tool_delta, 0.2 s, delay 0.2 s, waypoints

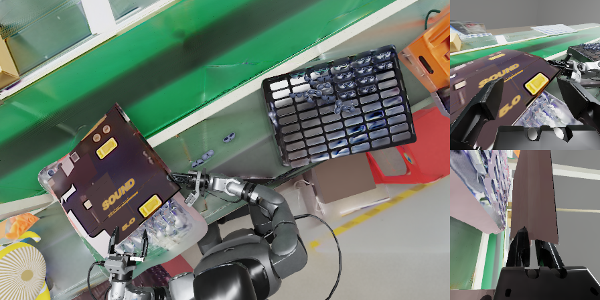R -213 915 -81, -98 -11 14, 9 -99 -9, 10. L -307 829 -238, 8 24 97, 100 -4 -7, 80. Camera 1032, -3 100 1, 100 3 0

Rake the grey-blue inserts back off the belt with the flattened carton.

R513512508496504498490 L500500500
